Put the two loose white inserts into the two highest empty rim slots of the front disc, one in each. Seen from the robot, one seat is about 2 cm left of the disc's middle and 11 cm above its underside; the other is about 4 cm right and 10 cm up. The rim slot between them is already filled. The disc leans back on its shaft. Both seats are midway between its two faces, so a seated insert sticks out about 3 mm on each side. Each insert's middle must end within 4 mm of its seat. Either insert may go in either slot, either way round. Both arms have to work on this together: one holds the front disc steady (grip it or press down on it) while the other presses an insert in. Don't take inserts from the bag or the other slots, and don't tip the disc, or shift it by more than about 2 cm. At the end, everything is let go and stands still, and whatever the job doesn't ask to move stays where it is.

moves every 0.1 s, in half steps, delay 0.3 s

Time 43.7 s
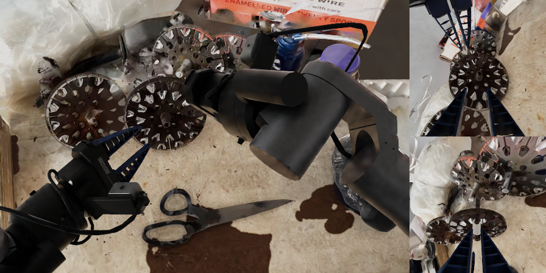C567 R495677340456575550576561476011e576636265 L477687329565519573533580450033e408646220

R503502506 L510502503504504502500
R503500506500504502500 L508500503
R501500506 L508500503504502502500
R501502506498504500500 L508504503
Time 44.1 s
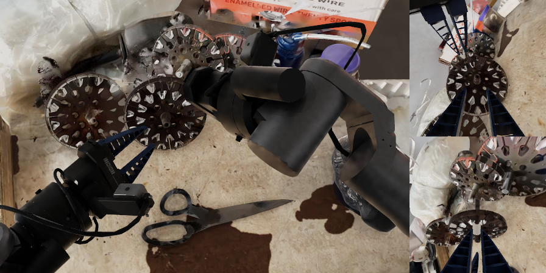C567 R495678340456575549575561474011e575636266 L478687329566518573532581451033e409647221

R503502506 L508502505502502500500
R502498504 L504500504
hold
hold
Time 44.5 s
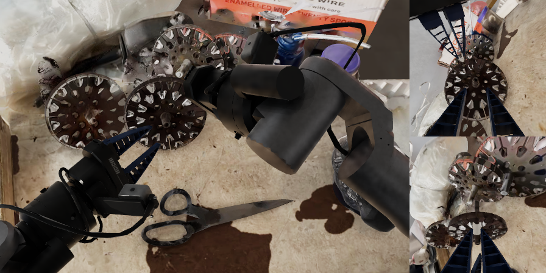C567 R495678341457576549575561472011e574636266 L480687329567518572530582452033e410648222

hold
L507502511
L514504520
L516504518
L514504516
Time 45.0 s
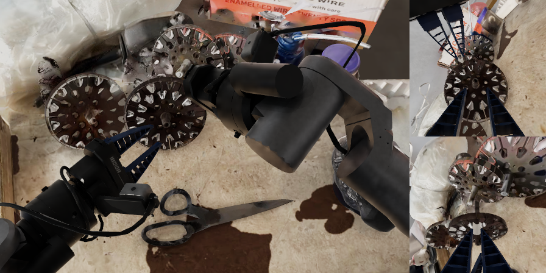C567 R495678342457576549575561472011e574636266 L481688331567517572530582452033e411648224

L513504511
L511504509
L505504507
L506502505502500500496
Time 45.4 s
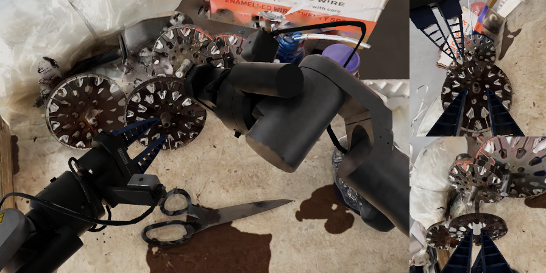C567 R495678342457576549575561472011e574636266 L483688334567517572530583452033e413649226

L508502505
L507502507
L505502509
L505502507
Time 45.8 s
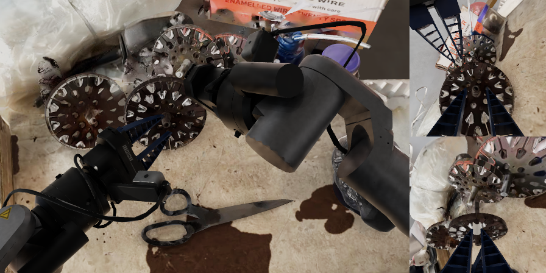C567 R495678342457576549575561472011e574636266 L485689335567517572530583453030e415650228

L504500502500500500495
L502500500500500500495
L500500498498500500490
L500500498498500500490
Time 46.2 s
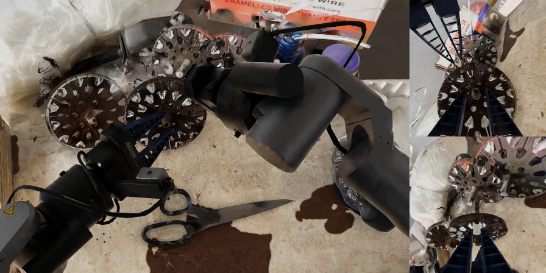C567 R495678342457576549575561472011e574636266 L486689337567517572530583453027e416650229

L500500500500500500490
L500500500500500500492
L500500500500500500493
L500502500500500500494
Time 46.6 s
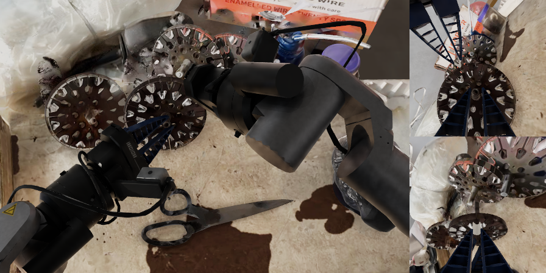C567 R495678342457576549575561472011e574636266 L486689336567517572530583453014e416650229

L500502500500500500495
L500502500500500500495
L500502500500500500505
hold
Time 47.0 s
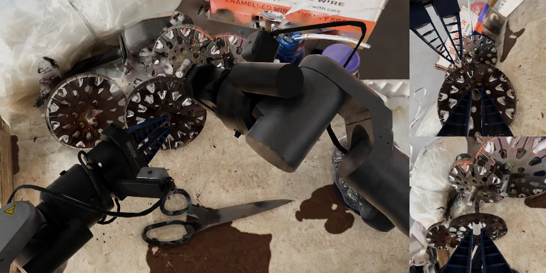C567 R495678342457576549575561472011e574636266 L486689337567517572530583453014e416650229

hold
hold
R498504500502500504500
R498506502503502508500
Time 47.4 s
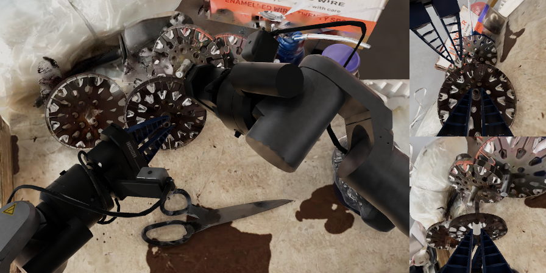C567 R495678342457576549575561472011e574636266 L486689337567516572530583453014e416650229

R498510502501502510500
R498510502501502510500
R500510504501502506500
R502510504
R499506506
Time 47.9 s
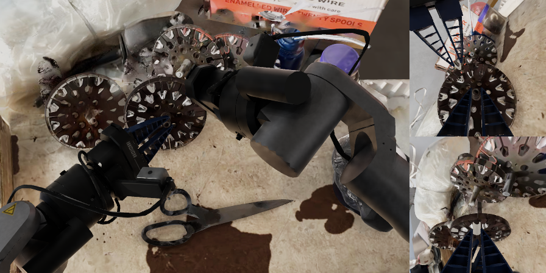C567 R494679342453572551570566472011e575638264 L486689337567516572530583453014e416650229

R497506506
R495504506494494503500
R495506506489490505500
R501502510492494503500
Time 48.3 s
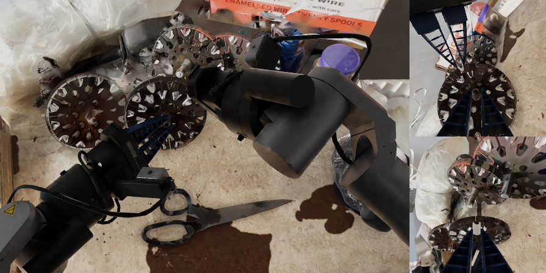C567 R495681344453571552569566472011e575638264 L486689337567516572530583453014e416650229

R501502508492494503500
R499504508492492503500
R499504508492494503500
R500502504
